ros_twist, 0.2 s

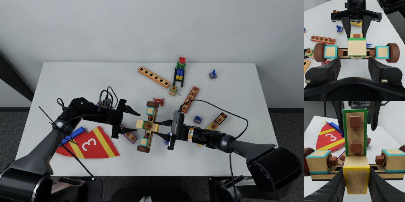R 224 -14 138, 26 91 -31, 95 -19 25, 31. L 235 74 181, 2 -77 -63, -95 18 -26, 53. Camera -4 14 884, 42 -1 -91, 1 -100 1

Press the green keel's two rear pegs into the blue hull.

right_twist: {linear: {x: 0.000, y: 0.000, z: 0.000}, angular: {x: 0.00, y: 0.00, z: 0.00}}
right_gripper: {position: 0.016}
left_twist: {linear: {x: 0.001, y: 0.002, z: 0.000}, angular: {x: 0.00, y: 0.00, z: 0.00}}
left_gripper: {position: 0.053}
